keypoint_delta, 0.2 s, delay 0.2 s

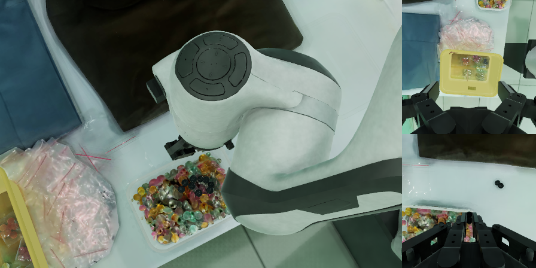R 7 758 177, -1 100 2, 85 0 53, 9. L -302 541 47, 1 100 -1, 49 -1 -87, 85. Camera 854, 0 97 24, 100 0 0

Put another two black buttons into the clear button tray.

R445519433511501502497501491
